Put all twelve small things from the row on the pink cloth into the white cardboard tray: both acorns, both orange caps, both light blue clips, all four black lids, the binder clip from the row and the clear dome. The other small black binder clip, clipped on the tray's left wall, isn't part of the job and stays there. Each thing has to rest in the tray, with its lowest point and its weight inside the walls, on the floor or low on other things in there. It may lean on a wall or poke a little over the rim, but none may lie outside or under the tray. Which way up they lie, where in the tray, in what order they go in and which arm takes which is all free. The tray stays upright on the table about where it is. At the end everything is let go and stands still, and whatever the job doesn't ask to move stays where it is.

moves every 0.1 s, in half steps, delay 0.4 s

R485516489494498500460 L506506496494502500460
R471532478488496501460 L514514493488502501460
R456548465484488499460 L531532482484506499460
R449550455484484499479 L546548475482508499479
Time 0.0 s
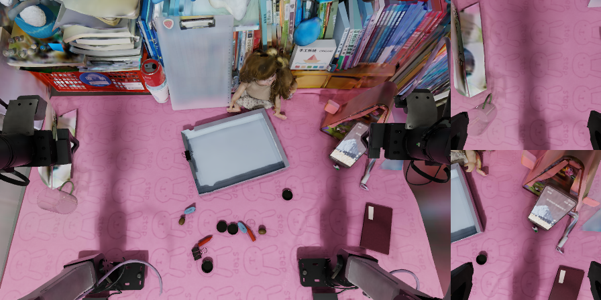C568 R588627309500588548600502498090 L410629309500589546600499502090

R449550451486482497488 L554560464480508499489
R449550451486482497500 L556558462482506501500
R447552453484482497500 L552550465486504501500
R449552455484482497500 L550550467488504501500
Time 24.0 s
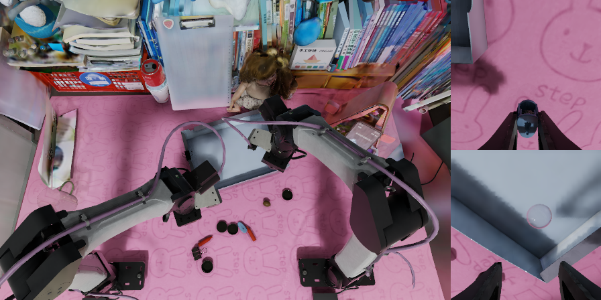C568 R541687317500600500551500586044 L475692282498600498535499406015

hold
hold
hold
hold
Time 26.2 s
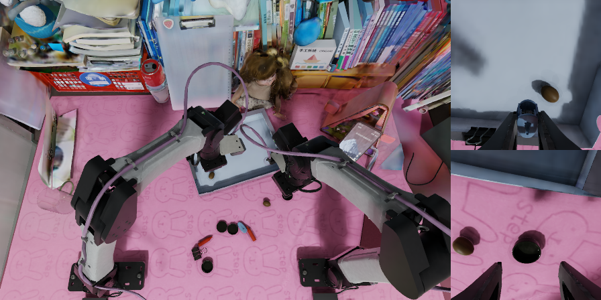C568 R549689297501600497589500546044 L492687318501600501535501406015

R502504494506514502500 L500548502
R502502496506512502500 L496554498
R500502498506512502500 L494556496
R500502498506512502500 L494556494496500504490
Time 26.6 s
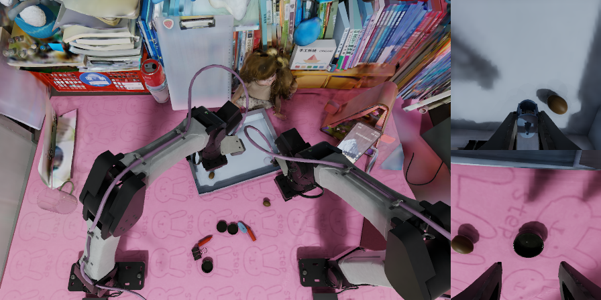C568 R550690295501600498593500537044 L492691319500600500535500406015

R500502498506512502500 L494554494496500504490
R500502502506508502500 L492546495496500504490
R498500504506504500500 L494540494496500504490
R498500506 L494538494496500504490
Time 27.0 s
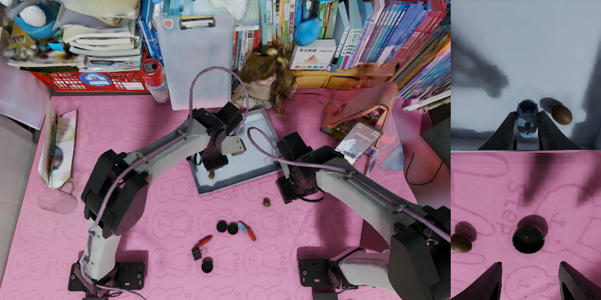C568 R551691293501600498595500531044 L493693320501600501535501406015

R498500506 L492536493494500506490
R498500506 L492536493494500506490
R500500506 L492536493494500506490
R500498504 L492532493494500504490
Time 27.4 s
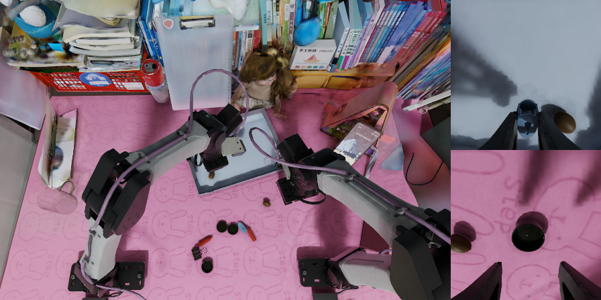C568 R551691292500600498596500528044 L493695320502600502535501406015

L494518494
L498506498
L500498502
hold
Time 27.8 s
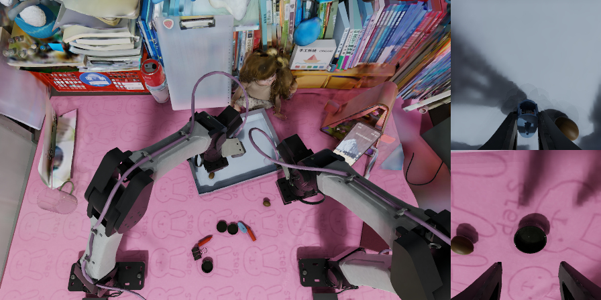C568 R551691293500600500596500527044 L493698319500600500535500406015

hold
hold
hold
hold
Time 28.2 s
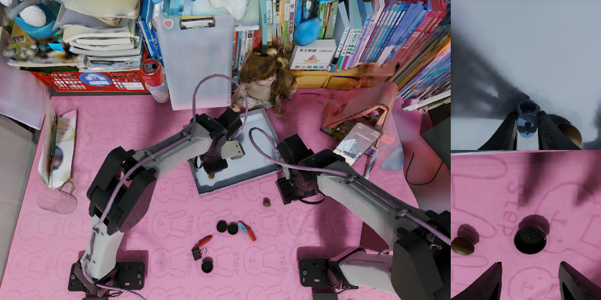C568 R551691293500600500596500527044 L493700319500600500535500406015

R500522500 L500498500500500500514
R500542500 L500498500500500500511
R500560500 L500476500500500500508
R498568504 L500452500
R495550508 L500426494
R493528512 L501402490
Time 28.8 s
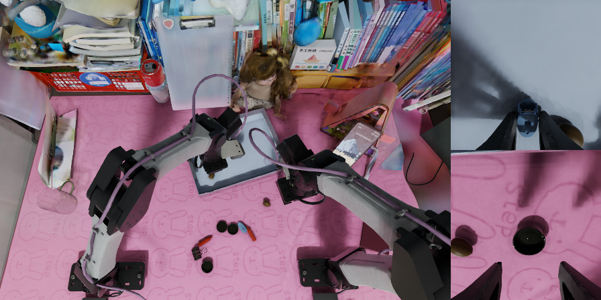C568 R551692293500600501596500527044 L492700319500600500535500406021

R493510514 L496408464504502498500
R497508508 L494416438504504498500
R500508502 L489442417504506498520
R500506500 L490468404502510500520
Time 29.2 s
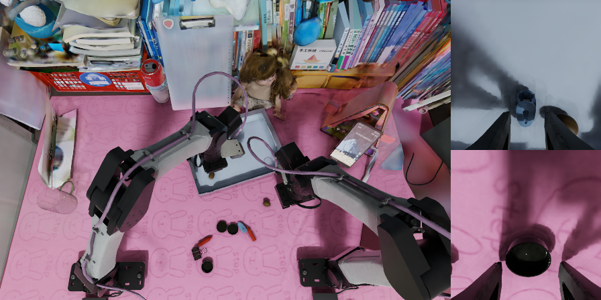C568 R551700292501600500596499527044 L492696319498600498535499406025

R500504500 L492486406502510498511
L497488418506510496500
R500500502498500500474 L501486424508508494500
R500498502500500502474 L503482426507508492500
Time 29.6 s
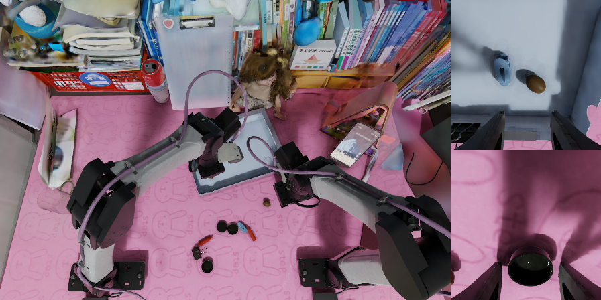C568 R551701293500600501596500527044 L489687307498600498531498405044

R500494502500500502485 L504480436507508492500
R500492502500500502487 L502480442507508492500
R498474502500500502487 L505474458507508492500
R498462502500500502487 L506470468506508494500
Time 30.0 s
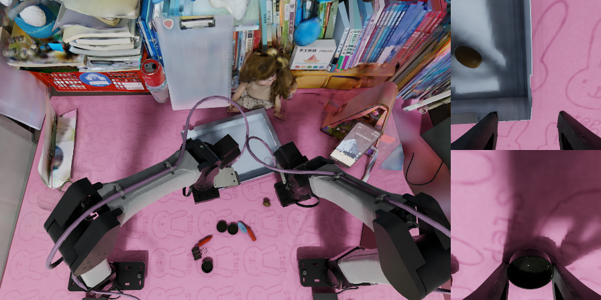C568 R551702293500600500596500527031 L486688292496600497523498403044

R498452500 L507470478506506494500
R500452498 L505476486504502496500
R502456494 L501482490
R503464492 L500484494
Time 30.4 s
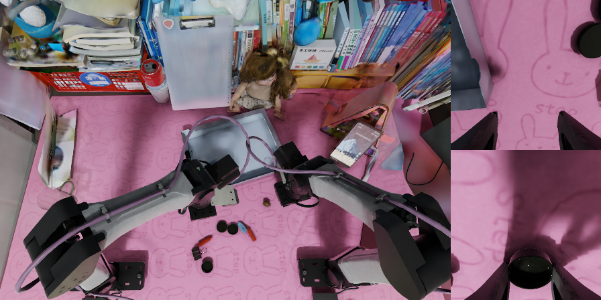C568 R551700293501600500596500527031 L486687284498600498517499401044

R503468492 L500484494
R502468494 L500484494
R502466496 L500486496
R500468496 L500490498
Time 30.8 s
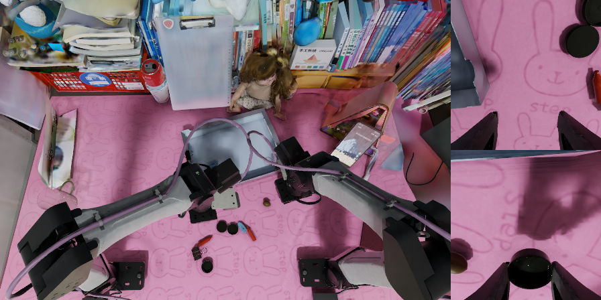C568 R550696294500600501596500527031 L486686283499600499516499401044

R502474496
R502480496
R502484496
R500484498
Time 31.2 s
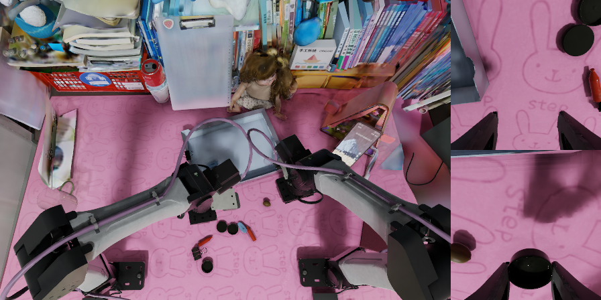C568 R550693294500600500596500527031 L486684282500600500516500401044

R500484500
R500484500
R498486500
R500492500
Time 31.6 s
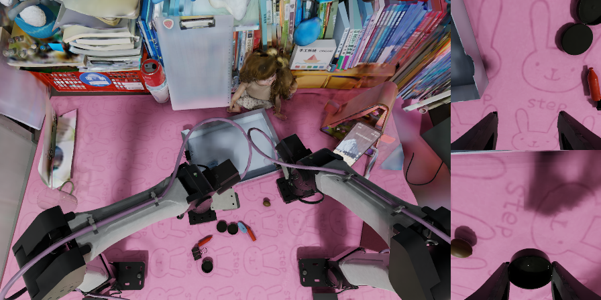C568 R551692293501600499596499527031 L486684282499600500516500401044

hold
hold
hold
hold
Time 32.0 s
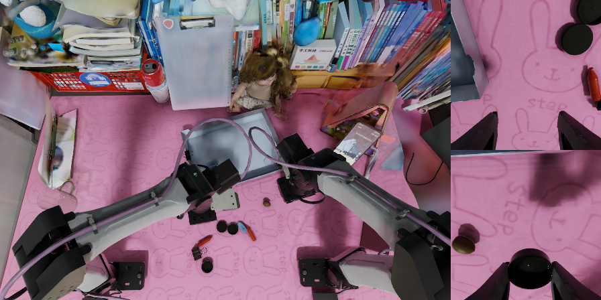C568 R550690293500600501596500527031 L486684282499600500516500401044

hold
R479492521 L504502498500502500500
R463486540 L508502495
R444486558 L515508489500506500500
R440496558 L521512483500510500500
R439506550494502496490 L527516480500510500500
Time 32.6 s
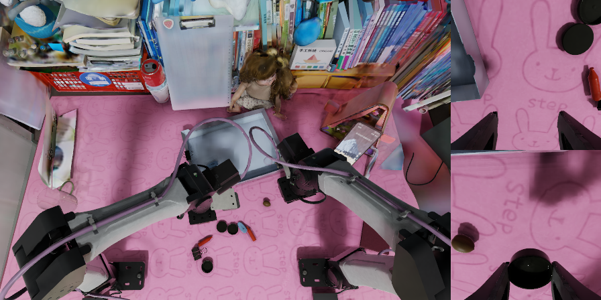C568 R551690293500600500596500527031 L486684282499600500516500401044

R441508550492502497490 L527518480500510500500
R441510550494504496490 L527522482500510500500
R441512550494504496490 L527526484500510500500
R443524546494504496490 L529528484500510502500
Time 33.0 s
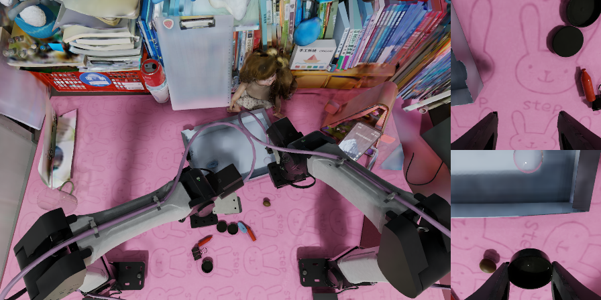C568 R541685306499600503596500529031 L488684279499600500511500401044

R446534539492502497490 L527528484498510502500
R463536522492502495490 L521522491498506502500
R478548507492502495490 L522518493500504500500
R488554497494502496490 L522514495500504498500
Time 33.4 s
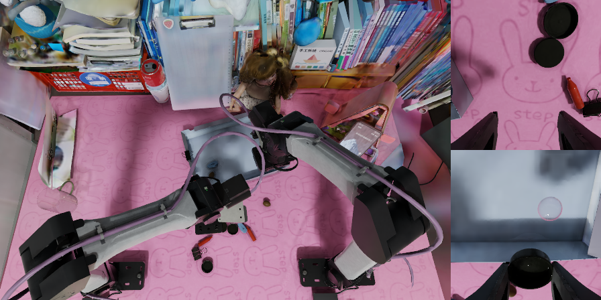C568 R533685315498600504596501528031 L491685276500600500506500400044

R490558495494502496490 L524516494500506500500
R490558497 L520516495
R490554495 L516514499
R491550491 L514514497500502500500
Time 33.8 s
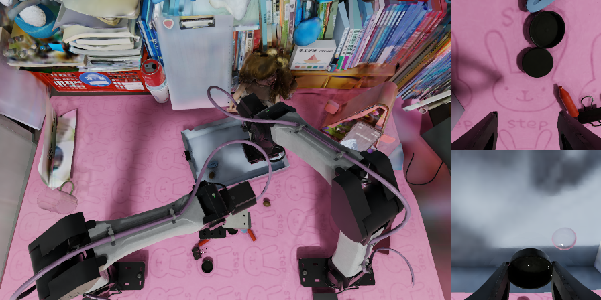C568 R528688321499600502596500528031 L494687273499600500501500400044

R493548490 L516514497
R495548488 L518516497500504500500
R495550488 L516516495
R495552488 L516516497498504502500
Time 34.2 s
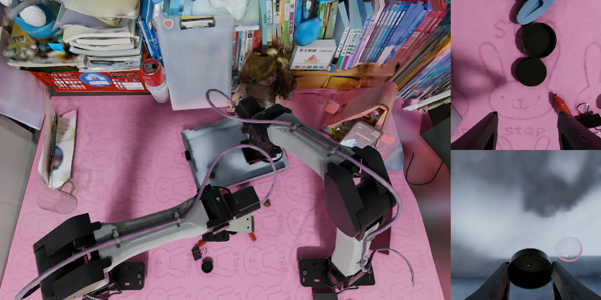C568 R527692322499600501596500528031 L496688272500600500499500400044

R495548488 L516514499
R495542488 L514514501
R495536488 L510512501
R495532488 L508512501
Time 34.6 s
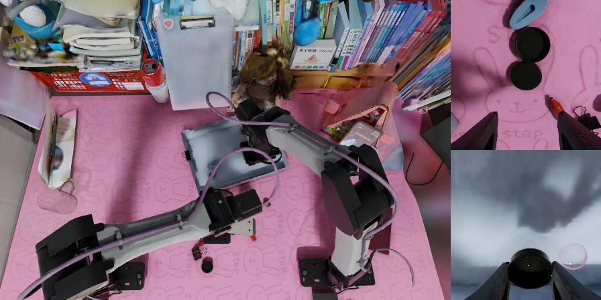C568 R527695322499600501596500528031 L497689270499600500497500400044

R495532486 L508512501
R497528486 L508512501
R497516492 L506510500
R498506498 L504504500
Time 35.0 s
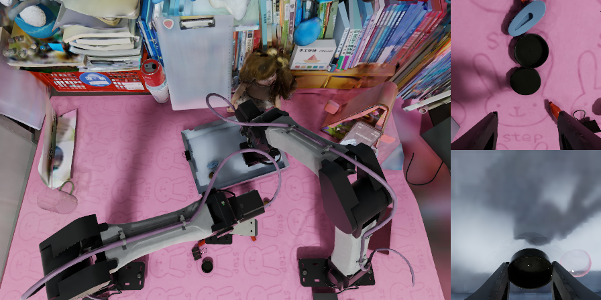C568 R527697322499600502596500528031 L498689270500600501497501400044

R500500502
hold
hold
hold
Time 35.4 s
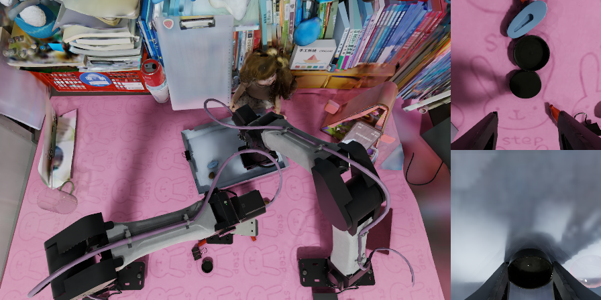C568 R526701320501600499596500527031 L498690270499600500496500400044

hold
R502500498500500500514 L502522500
R500498500500500500511 L504544502
R500482500500500500508 L502562502
R500464500 L496572498
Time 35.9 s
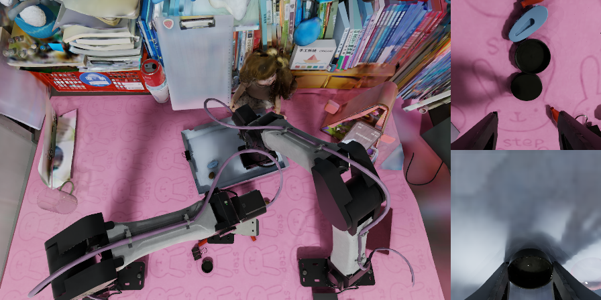C568 R526701320500600500596500527031 L499690271499600500496500400044

R502436500 L494552498
R502408502 L496528498
R524402494504496502500 L498510500
R545404485506494504500 L494508498
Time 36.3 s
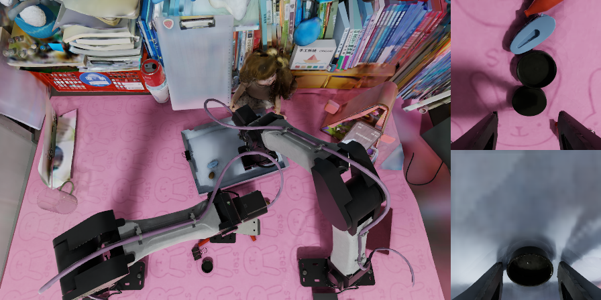C568 R527701320501600499596499527042 L500697271499600500496500400044

R570432471504484502488 L490508497
R588462464502476500488 L488508495
R590484464500470498493 L490506495
R582490471502464500500 L494502498
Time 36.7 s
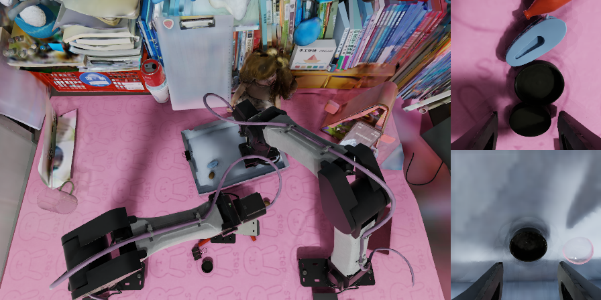C568 R528691319500600500596500528042 L501700271500600501496501400044

R567486482506462504500 L498500500500500500474
R559482488508460503500 L498500498500500500474
R550480493510460505500 L498496498500500500486
R544480495510460503500 L498492500500500500488
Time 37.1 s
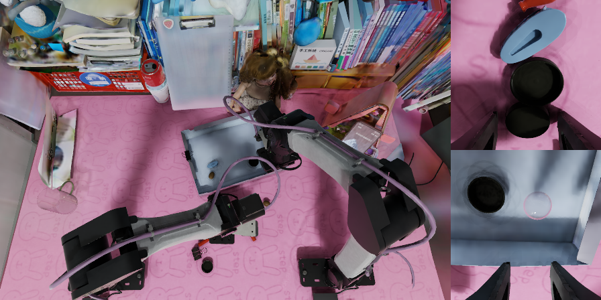C568 R542689312502600496593500537030 L499701271499600500496500400044

R534476498508462503500 L498476500500500500488
R526472502508464503500 L500462500500500498488
R520472503508470501500 L500452500
R514476499506478502500 L504444502
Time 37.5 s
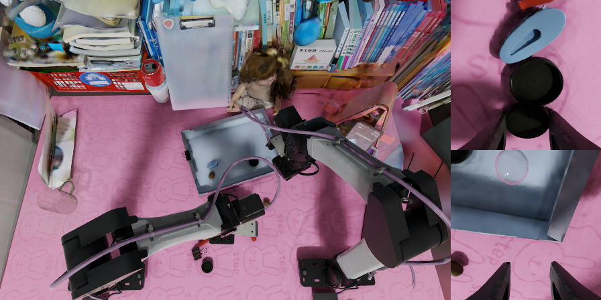C568 R551689308501600496586501551030 L499701271499600500496500400031

R510480497504486502500 L510444503
R508484497504492500500 L508450503
R508484497 L506456502
R508484497 L504458502
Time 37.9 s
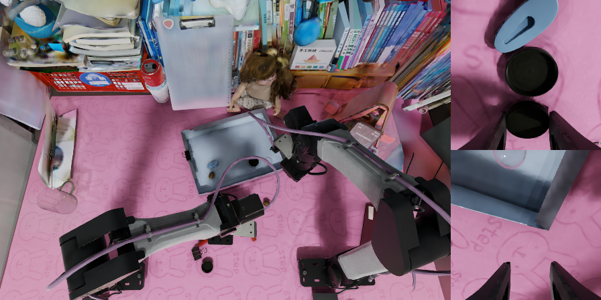C568 R554687309501600498578501563030 L498698270498600499496499400031

R508484499 L506456504
R506486500 L508456503
R506492498 L508462503
R504498498 L508468503
